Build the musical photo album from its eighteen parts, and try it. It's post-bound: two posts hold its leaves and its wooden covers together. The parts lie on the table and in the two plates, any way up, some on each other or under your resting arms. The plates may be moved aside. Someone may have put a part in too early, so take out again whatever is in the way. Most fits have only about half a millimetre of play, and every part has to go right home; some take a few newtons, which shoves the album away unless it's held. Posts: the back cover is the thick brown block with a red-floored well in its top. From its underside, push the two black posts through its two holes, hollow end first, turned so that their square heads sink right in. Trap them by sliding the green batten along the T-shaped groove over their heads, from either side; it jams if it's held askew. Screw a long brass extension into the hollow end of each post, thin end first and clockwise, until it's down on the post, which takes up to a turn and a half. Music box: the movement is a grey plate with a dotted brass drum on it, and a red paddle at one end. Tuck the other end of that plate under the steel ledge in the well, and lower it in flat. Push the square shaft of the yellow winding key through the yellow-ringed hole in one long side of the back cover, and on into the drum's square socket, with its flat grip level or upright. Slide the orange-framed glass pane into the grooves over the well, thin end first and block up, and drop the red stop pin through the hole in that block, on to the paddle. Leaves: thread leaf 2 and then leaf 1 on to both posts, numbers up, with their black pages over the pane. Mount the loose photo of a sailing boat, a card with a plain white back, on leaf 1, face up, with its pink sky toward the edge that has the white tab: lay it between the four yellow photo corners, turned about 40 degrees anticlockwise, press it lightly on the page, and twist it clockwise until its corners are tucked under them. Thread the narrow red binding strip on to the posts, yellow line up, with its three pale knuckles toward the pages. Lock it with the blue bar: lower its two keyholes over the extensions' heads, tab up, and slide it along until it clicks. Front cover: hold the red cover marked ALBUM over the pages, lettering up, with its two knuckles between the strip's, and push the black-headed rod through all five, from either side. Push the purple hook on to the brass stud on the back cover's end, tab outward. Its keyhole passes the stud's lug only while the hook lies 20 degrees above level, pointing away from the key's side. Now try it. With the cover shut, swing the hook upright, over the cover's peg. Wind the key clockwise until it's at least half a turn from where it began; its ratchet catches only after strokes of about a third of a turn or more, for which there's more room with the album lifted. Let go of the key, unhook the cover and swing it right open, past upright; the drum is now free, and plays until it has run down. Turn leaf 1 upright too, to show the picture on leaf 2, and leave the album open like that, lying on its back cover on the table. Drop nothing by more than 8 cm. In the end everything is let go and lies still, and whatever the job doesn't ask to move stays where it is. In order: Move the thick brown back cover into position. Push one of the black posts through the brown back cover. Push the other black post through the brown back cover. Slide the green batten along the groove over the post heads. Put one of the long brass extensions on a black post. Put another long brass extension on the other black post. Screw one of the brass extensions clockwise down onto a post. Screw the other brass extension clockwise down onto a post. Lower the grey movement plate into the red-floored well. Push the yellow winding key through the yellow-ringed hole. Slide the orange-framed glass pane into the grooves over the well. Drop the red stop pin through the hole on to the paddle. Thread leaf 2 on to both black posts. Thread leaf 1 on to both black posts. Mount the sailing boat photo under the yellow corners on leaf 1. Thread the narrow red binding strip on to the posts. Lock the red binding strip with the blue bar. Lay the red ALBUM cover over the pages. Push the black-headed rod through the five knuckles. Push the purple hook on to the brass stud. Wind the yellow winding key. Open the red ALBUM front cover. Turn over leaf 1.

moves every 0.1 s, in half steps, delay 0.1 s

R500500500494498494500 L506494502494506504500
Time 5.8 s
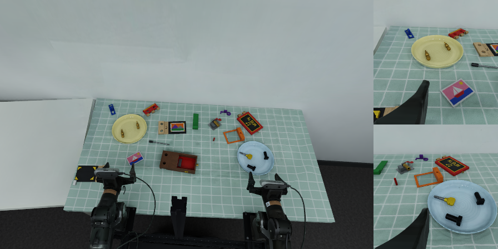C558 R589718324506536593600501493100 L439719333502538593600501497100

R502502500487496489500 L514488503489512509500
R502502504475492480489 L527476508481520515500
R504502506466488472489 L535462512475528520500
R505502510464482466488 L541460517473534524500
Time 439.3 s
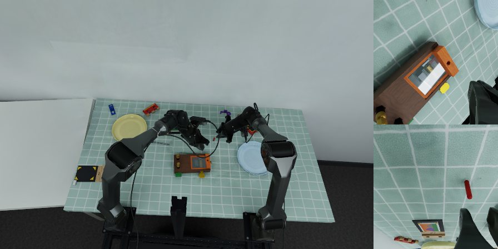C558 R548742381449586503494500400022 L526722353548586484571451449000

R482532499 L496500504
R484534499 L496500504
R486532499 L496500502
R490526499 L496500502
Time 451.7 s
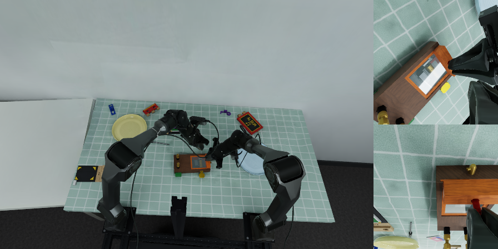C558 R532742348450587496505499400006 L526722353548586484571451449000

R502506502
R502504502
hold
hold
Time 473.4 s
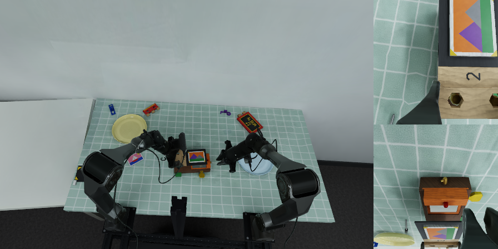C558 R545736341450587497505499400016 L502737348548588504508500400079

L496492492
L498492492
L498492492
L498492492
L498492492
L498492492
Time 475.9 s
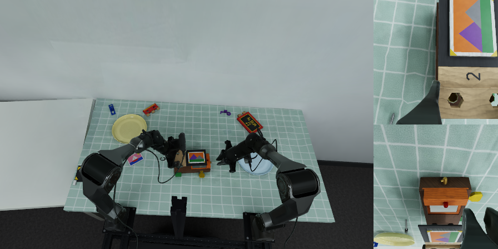C558 R545736341450587497505499400016 L502736348548588503505500400079

L498514498
L498516498
L496520500
L496520500
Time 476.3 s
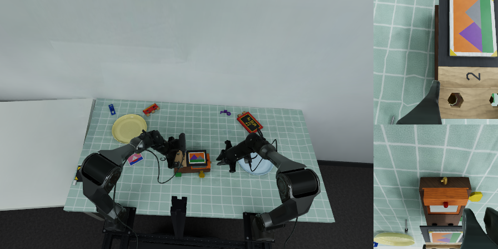C558 R545736341450587497505499400016 L503736347549587503504501400079

L496520498
L494520498
L494518498
L496518498
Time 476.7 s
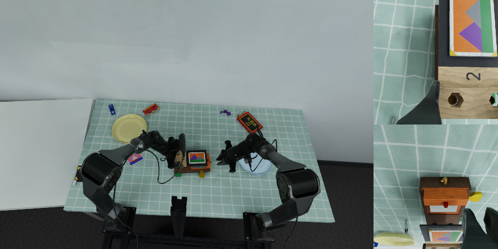C558 R545736341450587497505499400016 L503736347550587503504501400079

L496516498
L496516498
L496516498
L496516498
L496516498
L496514498
L498508500
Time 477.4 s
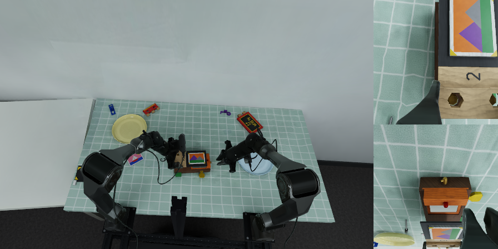C558 R545736341450587497505499400016 L502738347549587503505500400079

L498504500
hold
hold
L498508500
L498514500
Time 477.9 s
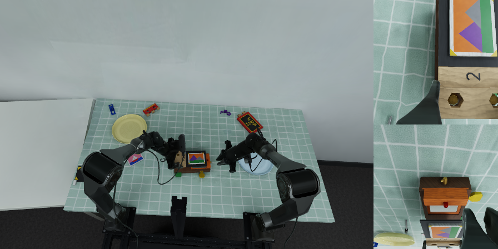C558 R545736341450587497505499400016 L502738347549587503505500400079

L500518500
L500518500
L500516502
L500516500
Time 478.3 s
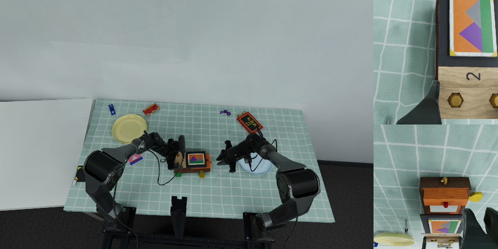C558 R545736341450587497505499400016 L502741347549587503505500400079

L500518500
L500520502
L500520502
L500520500
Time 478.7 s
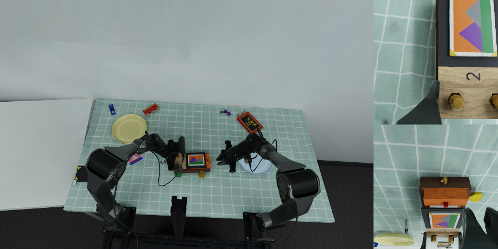C558 R545736341450587497505499400016 L502743347549587502505500400079

L500514502
L500514502
L500514502
L500514502
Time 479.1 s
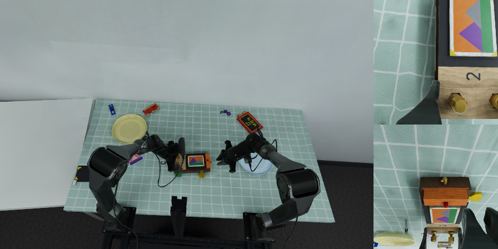C558 R545736341450587497505499400016 L502746347549587502505500400079

L500512502
L500508502
L500506502
hold
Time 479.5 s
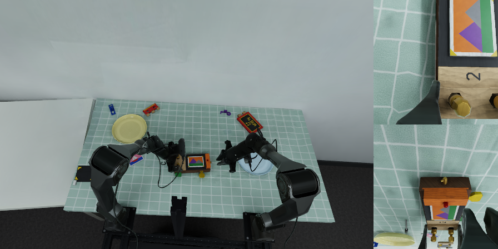C558 R545736341450587497505499400016 L502748347549587502505500400079

hold
hold
hold
L500500502500500500514
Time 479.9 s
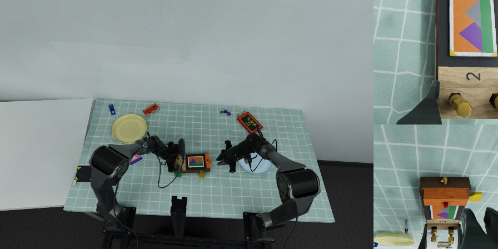C558 R545736341450587497505499400016 L502748347549587502505500400079

L500500502500500500508
hold
hold
hold
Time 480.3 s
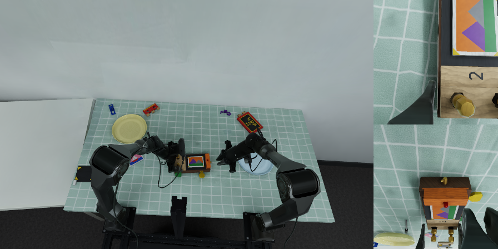C558 R545736341450587497505499400016 L502748348549587503506501400087

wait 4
L488478497
L476458496
L453450493500502506500
L435452490499504512500
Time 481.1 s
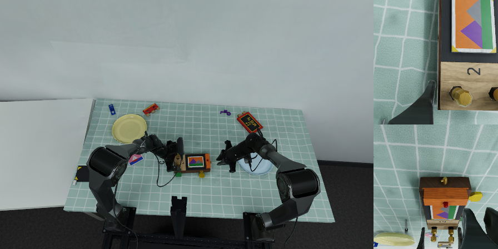C558 R545736341450587497505499400016 L500745348549587503506500400087

L421478485499504522500
L413500483498504530500
L409514484498504534500
L433514484498502524500
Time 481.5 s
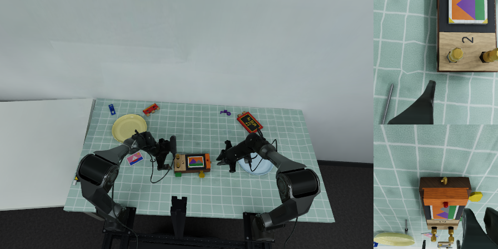C558 R545736341450587497505499400016 L488742347539592502504500400087

L431514482498502524500
L425514483498502526500
L411518482498500532500
L433512484498500526500
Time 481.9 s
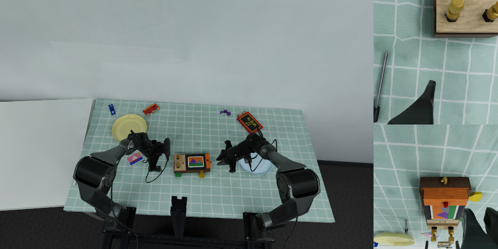C558 R545736341450587497505499400016 L477744345526597500503500400087

L431512484500500526500
L423510485500500528500
L407514482498500532500
L431510484498500524500
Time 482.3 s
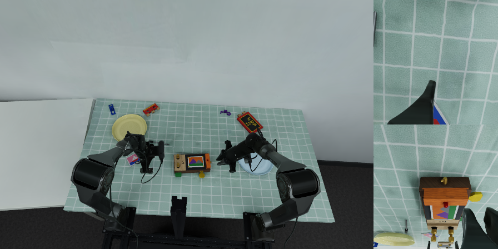C558 R545736341450587497505499400016 L465746344512599500503499400087

L431508484500500526500
L423506485500500528500
L409506482500498534500
L403506480498500536500
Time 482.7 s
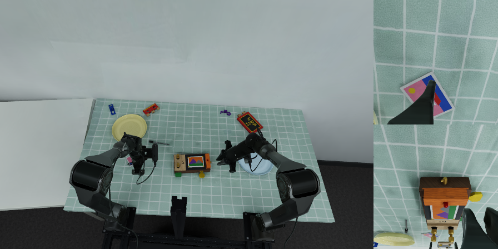C558 R545736341450587497505499400016 L454748342498600499503499400087

L401504480498500538500
L403502482500500536500
L403498482500500536504
L403496480500502536500
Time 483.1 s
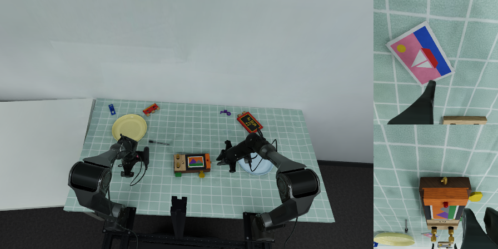C558 R545736341450587497505499400016 L439749340479598498504499400088

L409494482500504536500
L439494486501502524500
L449494487501502522500
L453494489501502520500
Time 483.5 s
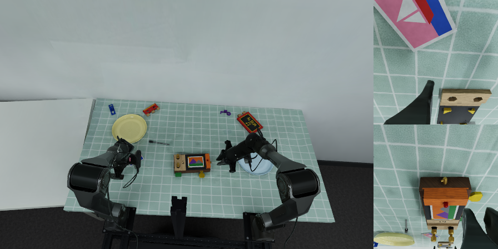C558 R545736341450587497505499400016 L427748338464593498503499400090

L451494487499504520500
L461496490499504516500
L467496490499504514500
L469496490501502512500
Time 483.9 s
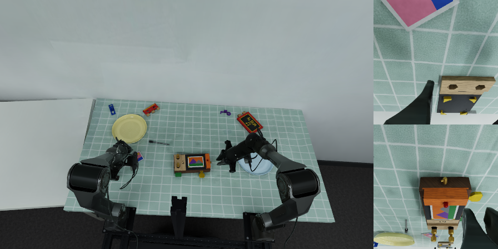C558 R545736341450587497505499400016 L421748337457590499502500400090

L471496490499502512500
L477496489499502510500
L479496491500502508500
L477498489500502508500
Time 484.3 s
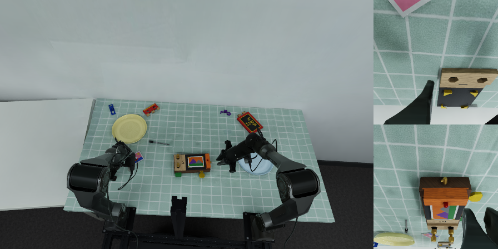C558 R545736341450587497505499400016 L417747336453588499501500400090

L479498491500502508500
L484498493500502508500
L488496497500502506500
L490498497
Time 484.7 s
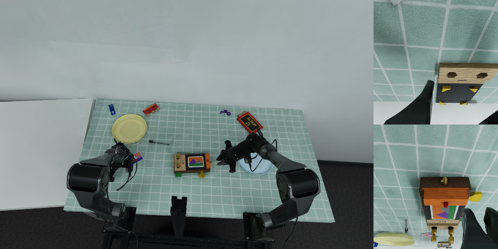C558 R545736341450587497505499400016 L415747336450587499501500400090

L492498495
L492498495
L494498494
L494498494
L494498494
L494498494
L494498494
L496498496
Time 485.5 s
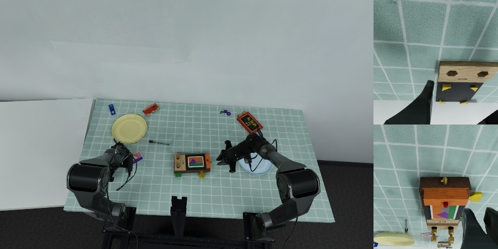C558 R545736341450586497505499400016 L414747335450586499501499400090

L496498496
hold
hold
hold
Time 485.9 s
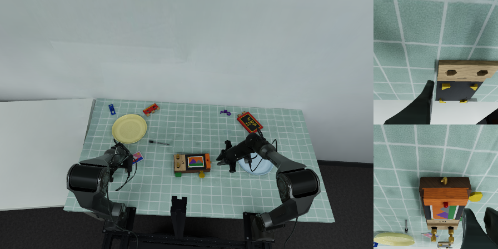C558 R545736341450586497505499400016 L414747335449586499500499400090

hold
hold
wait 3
L490514499
L482526499
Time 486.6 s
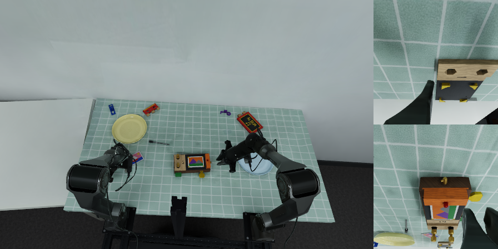C558 R545736341450586497505499400016 L414747335449586499501499400090

L482528501
L488530503
L490528503
L492526502
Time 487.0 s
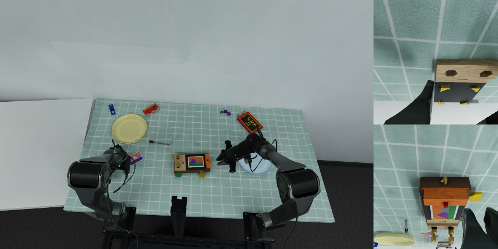C558 R545736341450586497505499400016 L410750334448585499501500400090

L496520504
L496520504
L496522502
L498518502
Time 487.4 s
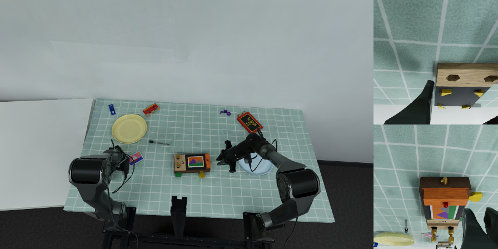C558 R545736341450586497505499400016 L409752334448585499501500400090

L498516502
L500516502
L500516502
L500514500
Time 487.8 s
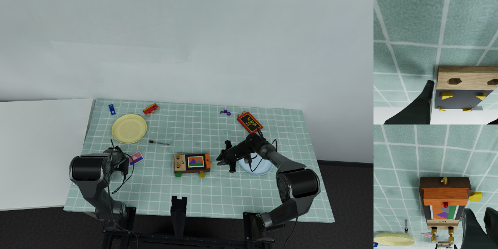C558 R545736341450586497505499400016 L408754335448585499501500400090

L502512500
L502510500
L504510502
L504508502
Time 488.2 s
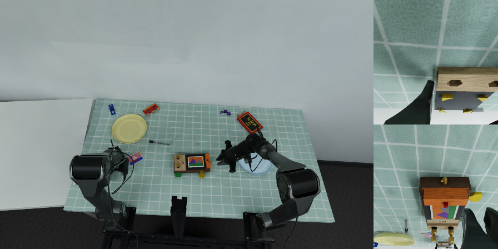C558 R545736341450586497505499400016 L408755335448585500501500400090

L504508502
L504508502
L504508502
L504508502
L504508502
L504506502
L502504502
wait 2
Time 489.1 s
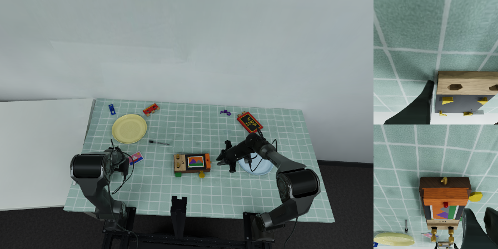C558 R545736341450586497505499400016 L408755335449586499500500400090

L500500500500500502477
L500500500500500502477
L500500500500500500489
L500500500500500500489
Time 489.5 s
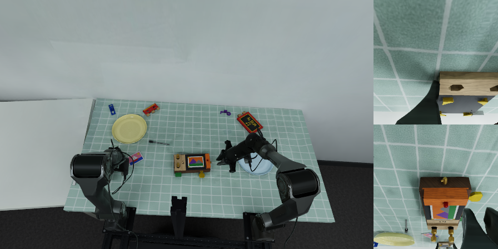C558 R545736341450586497505499400016 L408755335449586499501500400080

L500500500500500500489
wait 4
L502476500
L502452500
L505432510506492500490
L509424519514482499490
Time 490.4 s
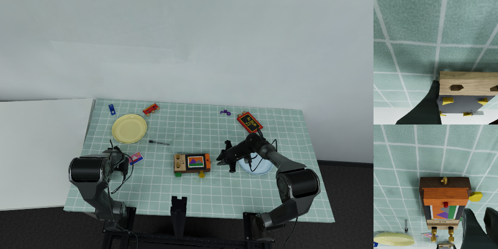C558 R545736341450586497505499400016 L408752335449586500500500400080

L516432531524470497490
L522442537530464494490
L526452538533460490490
L529454540533460488490
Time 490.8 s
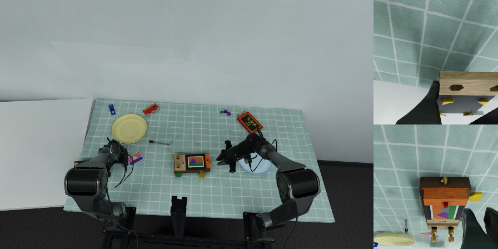C558 R545736341450586497505499400016 L410743339450586502515511402080

L532456538533458488490
L534456538533458486490
L538458534533458484490
L540458534533458482490
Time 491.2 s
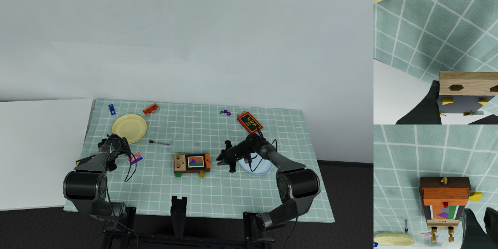C558 R545736341450586497505499400016 L414737345454588507537526411080

L542458531531458480490
L544456531531458478490
L548458529531458478490
L550458527529458476490
